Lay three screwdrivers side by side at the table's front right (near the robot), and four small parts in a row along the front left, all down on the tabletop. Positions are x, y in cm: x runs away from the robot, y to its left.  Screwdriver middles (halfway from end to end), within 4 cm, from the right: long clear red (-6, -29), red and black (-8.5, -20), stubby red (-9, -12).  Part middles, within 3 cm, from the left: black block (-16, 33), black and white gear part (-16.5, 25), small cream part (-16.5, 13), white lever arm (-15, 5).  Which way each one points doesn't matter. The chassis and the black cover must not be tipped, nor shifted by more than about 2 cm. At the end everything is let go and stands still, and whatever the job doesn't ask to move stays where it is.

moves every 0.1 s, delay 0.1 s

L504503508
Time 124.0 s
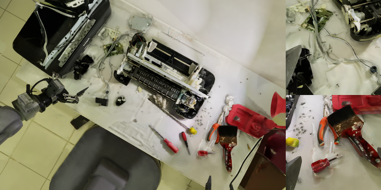C587 R581690172530560574592500462089e524593049 L442689275561559553565502424089e349601175

L508506516
L512509526498498501494
L514512530496495502494
L515509529497495501495
L516509528496494502487
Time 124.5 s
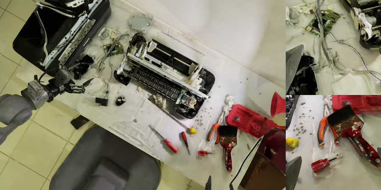C587 R581690172530560574592500462089e524593049 L448693286557562553568500427083e354610183

L515511530495492503489
L518508531495492502492
L517511530494491503486
L517511531493490504488
L517508527494492503492e521519533
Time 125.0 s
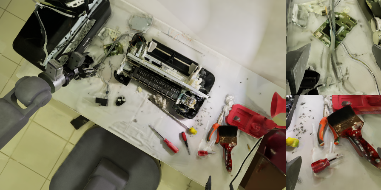C587 R581690172530560574592500462089e524593049 L455700301543573554580498439063e365624195

L516507529494492502486e521515537
L514512530493491504488
L514509526495491503492
L515510525494492503486e512495551
L513514528493491505488e514489560
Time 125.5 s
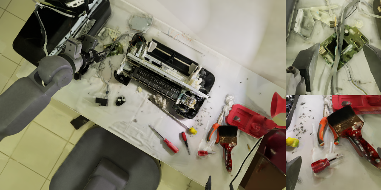C587 R581690172530560574592500462089e524593049 L463705313531581550589495454048e377631213

L511510529495492505491
L512513526495493504487
L512518527494492504488e531497540
L512518528494492504492e533495540
L509517525495493504490
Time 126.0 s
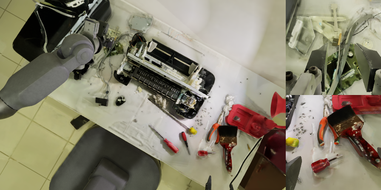C587 R581690172530560574592500462089e524593049 L469712328517588545595498468029e388628234

L506516519496495503492
L504515513497496502494e518494519
L502512511497496501500e512491519
L501509510498497502500
L499507508
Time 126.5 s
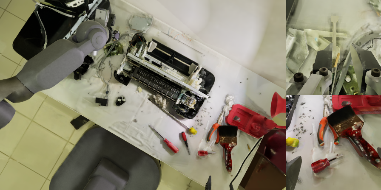C587 R581690172530560574592500462089e524593049 L472718335511590541597499476021e399626245

L502507504e503491512
L500507503e501488515
L498506506500499502500
L499507504
L501507503e504492510
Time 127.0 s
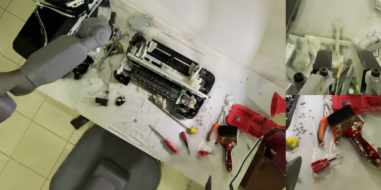C587 R581690172530560574592500462089e524593049 L472721337509591541597500477021e401623249

L500505502e501491509
L497501503
hold
hold
hold
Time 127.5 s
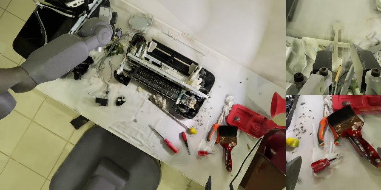C587 R581690172530560574592500462089e524593049 L473722337509591540597500477021e402621251

L498503501499501500500
L497506501
L496505502500501500500
L497505501500502500500e497490509
L497506502500503501500e497487511
L496504503501503502500
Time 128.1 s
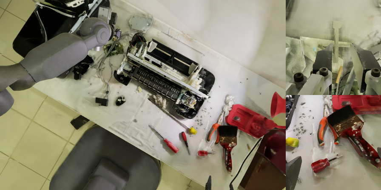C587 R581690172530560574592500462089e524593049 L472725338511591539596500474021e402620253

L498505501500502500500
L498506502500502500500
L497504503
L500503502e502492508
L503503501e503491509
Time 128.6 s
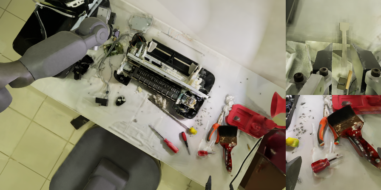C587 R581690172530560574592500462089e524593049 L472727338512591539596499472021e402618255

L499503502
L498504501
L499504500
L501504500
L501505499e503495505
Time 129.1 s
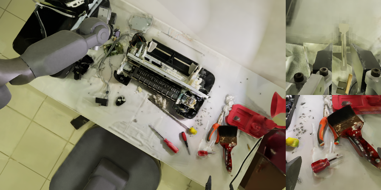C587 R581690172530560574592500462089e524593049 L471728340512591540596500472021e403616257

L500500500
L500500500500500500500
hold
hold
L501502499
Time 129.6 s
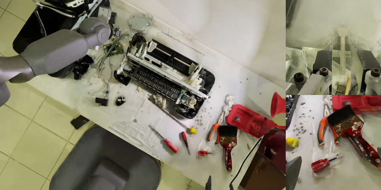C587 R581690172530560574592500462089e524593049 L472728340512591540596499472021e404615258

L501503499
L501502499500500500479
L501501499500500500479
L500501499500500500488
L500501499500500500492
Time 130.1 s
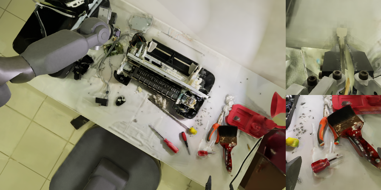C587 R581690172530560574592500462089e524593049 L472729340512591540596499472009e404615258

L500501499500500500492
L500501499500500500492
hold
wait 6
L500490499
L500480498500501500492
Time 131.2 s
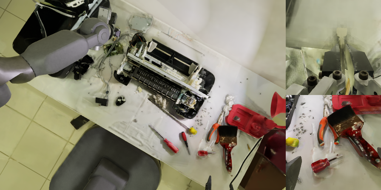C587 R581690172530560574592500462089e524593049 L472728339512591540596500472009e401613258

L495467489500503500492
L490460479500504499492
L485468462500506499492
L481477450500508499492e450472489
L478488441500509499492e452471487
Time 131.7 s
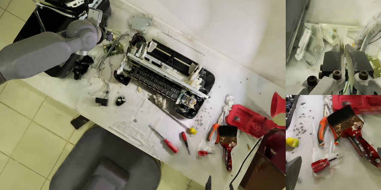C587 R581690172530560574592500462089e524593049 L463714326515591539594500466009e384605255

L476494439500509500492
L480499435499510500492
L483499435499510500492
L489498433499510500492
L495499431499511499492
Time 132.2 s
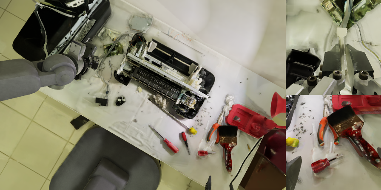C587 R581690172530560574592500462089e524593049 L452713295520591536587501451009e366593248

L504499431499511499492
L508499432499510500492e491501489
L517498434499510500492e496511489
L523499435499509499492
L528498437499509499492
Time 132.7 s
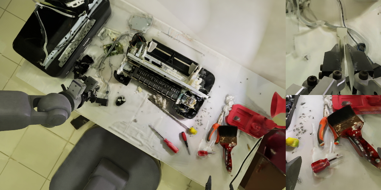C587 R581690172530560574592500462089e524593049 L457712262526591533577501436009e363594243

L528499436499509500492
L529501438499509499492
L528505438499508499492
L524516443499507500492e514540479
L523524446498507500492e516541475
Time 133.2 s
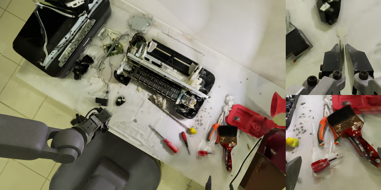C587 R581690172530560574592500462089e524593049 L471715231532591528566500425009e368609238

L511532467499504501492
L504534485500503501492
L499527498
L498518501
L499508503501500500514
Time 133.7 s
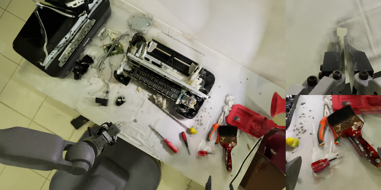C587 R581690172530560574592500462089e524593049 L474728221532591525562500422009e373620232

L500503502501500500511
L500500501500500500508
hold
L500500502
L500500502
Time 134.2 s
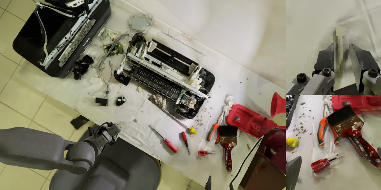C587 R581690172530560574592500462089e524593049 L474729221532591525562500422019e374620232

L500500502
L500500502
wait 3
L501491502
L502482504
L514476519501496498500
L523476533502492498500
L531483547504487497509
L536489551504484496509
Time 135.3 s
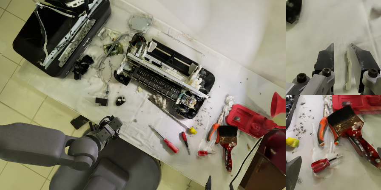C587 R581690172530560574592500462089e524593049 L481720233530590531570501429021e377622233

L534497554504482497512e526527488
L534500556504481497508e531529485
L527506547503484497508
L523508543503488498505
L515510530502493500500
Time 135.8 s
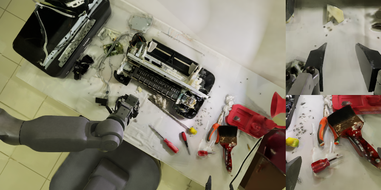C587 R581690172530560574592500462089e524593049 L497721258524587543587500451035e389632229

L510509519501496500500
L503506507
L501502502
hold
hold
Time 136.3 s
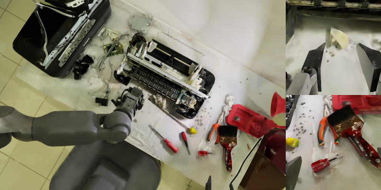C587 R581690172530560574592500462089e524593049 L499723262523586545589500454036e394634230

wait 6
L501502502
L501505503
L500505503
L500505504
L501505504
L500504504
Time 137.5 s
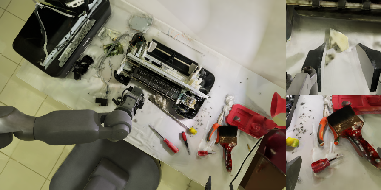C587 R581690172530560574592500462089e524593049 L500725264523586545589500454036e395634230

L500505503
L501506503
L501504502
L501503502
L501503503
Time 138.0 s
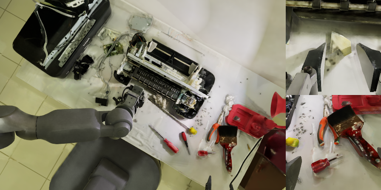C587 R581690172530560574592500462089e524593049 L500728265523586545589500455036e396635230

L500504502
L500504501
L500504500
L500503500
L500504500
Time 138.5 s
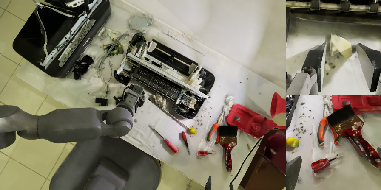C587 R581690172530560574592500462089e524593049 L500729266523586545589500455036e397635230

L499505499
L498507498
L500500500500500500500
L500500500
hold
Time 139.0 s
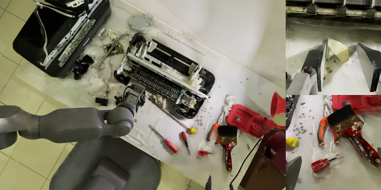C587 R581690172530560574592500462089e524593049 L502729266524586546589499455036e398635230

hold
L499502499
L499502499
L499502499500500500478
L499502499500500500478
L498502500500500500484
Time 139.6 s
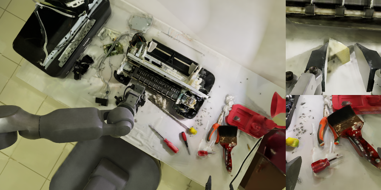C587 R581690172530560574592500462089e524593049 L502729266524586545589499455022e398635230

L499501500500500500493
L499501500500500500493
L499501500500500500492
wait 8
L496492501
L493482502
L477475510
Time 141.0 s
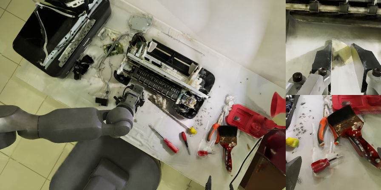C587 R581690172530560574592500462089e524593049 L499727266523586545589500455022e393632231

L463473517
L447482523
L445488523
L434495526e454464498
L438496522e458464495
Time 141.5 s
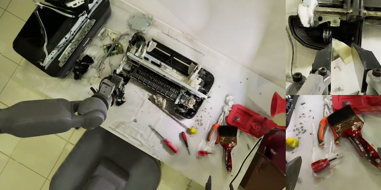C587 R581690172530560574592500462089e524593049 L473720277524586545589499455022e374618234

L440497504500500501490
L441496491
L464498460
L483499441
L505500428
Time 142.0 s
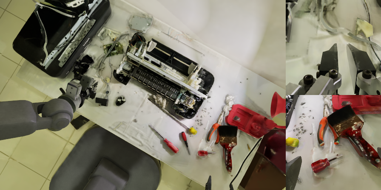C587 R581690172530560574592500462089e524593049 L449719268522586546589501455012e359603231

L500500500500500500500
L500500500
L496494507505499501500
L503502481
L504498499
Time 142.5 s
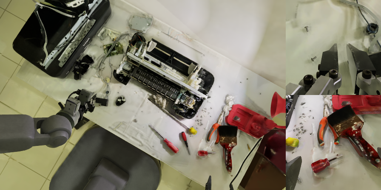C587 R581690172530560574592500462089e524593049 L448721260521586546589503455012e358604229

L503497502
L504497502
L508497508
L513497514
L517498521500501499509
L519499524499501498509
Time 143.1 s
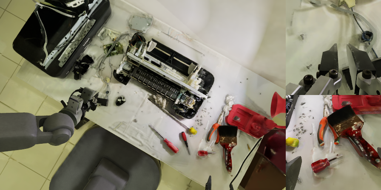C587 R581690172530560574592500462089e524593049 L452720264522586546589502454014e359605230

L519500526499502498520
L518502524500503498516
L512504518500502499513
L508506513500501500506
L504504507
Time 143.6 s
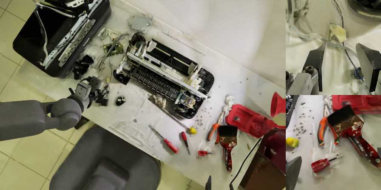C587 R581690172530560574592500462089e524593049 L460721274525586544587500451036e363609232

L502501503
L501500500
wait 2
L501503501
L501506502
L500505502
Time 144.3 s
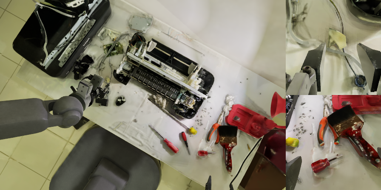C587 R581690172530560574592500462089e524593049 L460723275525586544587499451037e364610232

L500505502
L501506503
L501505502
L501505502
L501506502
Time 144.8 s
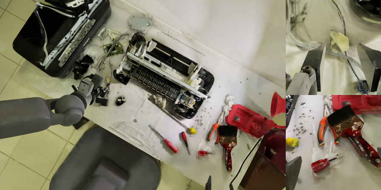C587 R581690172530560574592500462089e524593049 L461725276525586544587499451037e366612232

L500505502
L501505502
L502506502
L501505501
L500504502
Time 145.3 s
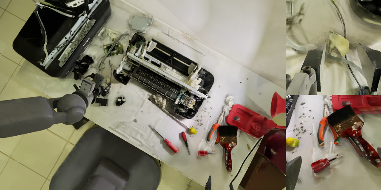C587 R581690172530560574592500462089e524593049 L461728277525586544587500451037e367613232

L501503502
L501504501
L500504500
L500504500
L500500500
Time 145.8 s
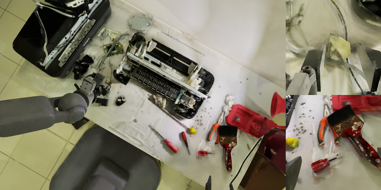C587 R581690172530560574592500462089e524593049 L462729278526586544587499451037e368614232

L500500500
hold
hold
L500501500
L500502500
L499502499500500500477
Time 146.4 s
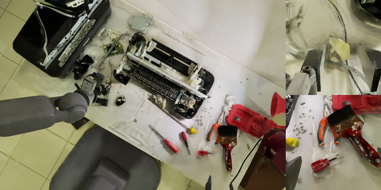C587 R581690172530560574592500462089e524593049 L462729279526586544587499451037e368614232

L499502499500500500477
L499502499500500500484
L499501499500500500492
L499501499500500500492
L499501499500500500492
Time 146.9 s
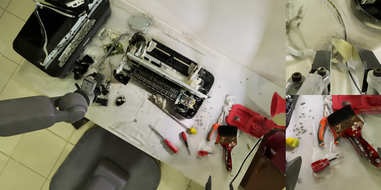C587 R581690172530560574592500462089e524593049 L462729279526586545587499451023e367613232

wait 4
L499492498
L499483496
L500472483
L500467470
L499476451
L498484442
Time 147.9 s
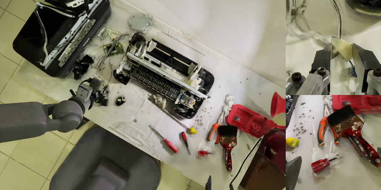C587 R581690172530560574592500462089e524593049 L459719267525586545587500451023e362610229

L495494435
L495498436499500500490e491506474
L495506439e495512470
L496511442
L495518462
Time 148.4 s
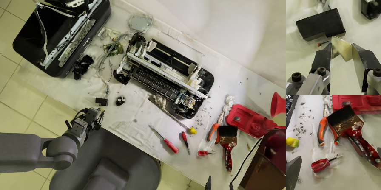C587 R581690172530560574592500462089e524593049 L456720237525586545587500451023e359611220

L497523476
L499518494
L500514499
L501506504500500500514
L502500504500500500513
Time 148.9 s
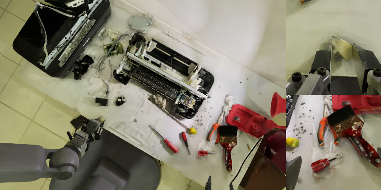C587 R581690172530560574592500462089e524593049 L454729230524587543587500451025e360615214

L503498503500500500510
L502498503
L502498503
L502498503
L502498503
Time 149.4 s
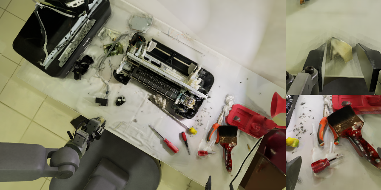C587 R581690172530560574592500462089e524593049 L454729230524587543587500451035e360616215

L502498502
hold
hold
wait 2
L501490502
L502480503
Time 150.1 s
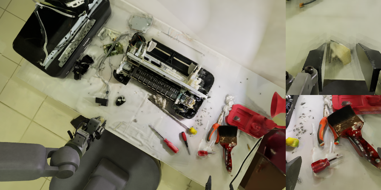C587 R581690172530560574592500462089e524593049 L454727231524587543587501451035e360614217

L510478509500511501500
L515481513499523504500
L515487518499529505509
L516491516499531505509
L512495516500531506510
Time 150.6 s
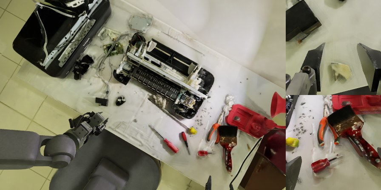C587 R581690172530560574592500462089e524593049 L460720236532590530561505421041e360607228

L513496516499530506506
L510499516499528506507
L509499517500526505505
L507501514500524505507
L507501513500523505505
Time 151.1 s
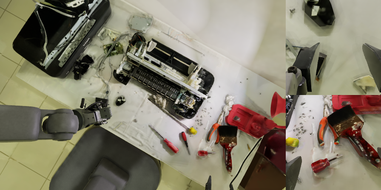C587 R581690172530560574592500462089e524593049 L466718242534594510512506401051e365601241

L507502513500522505506
L507502513500522505500
L509502512499522505506e523495526
L509502513499522505505e525495527
L511502516500523505507
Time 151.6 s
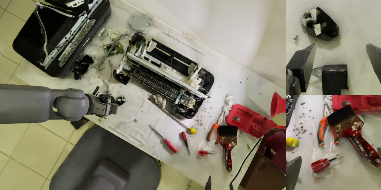C587 R581690172530560574592500462089e524593049 L470719247526596495470504405059e374599252

L512504516500524505505
L512507515500519504500
L510510514500513503500
L504508507500506502500
L501504503
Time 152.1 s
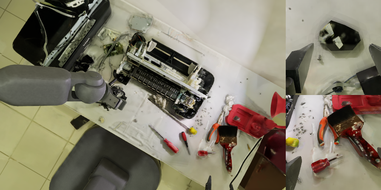C587 R581690172530560574592500462089e524593049 L475721253518598489444501417064e385599260

L499502499
hold
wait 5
L500503500
L500506499
L500506498
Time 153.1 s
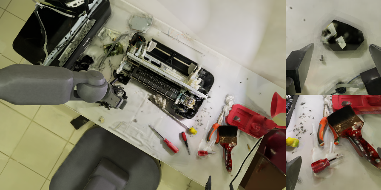C587 R581690172530560574592500462089e524593049 L475723253517598489444501417064e387600261

L500506498
L501506499
L501505499
L501506498
L501507498
